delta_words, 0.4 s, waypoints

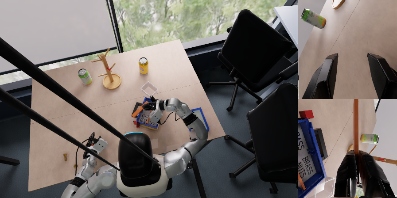R -42 845 390, -84 52 17, -47 -84 27, 5. L -303 952 272, -2 39 92, 62 72 -30, 38. Camera 1041, -2 89 46, 100 2 0

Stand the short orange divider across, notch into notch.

R right 24 down 34 away 8 tipnear 32 cw 26 tipright 1 close 5 L left 108 down 23 near 54 tipnear 14 ccw 34 tipright 17 open 1
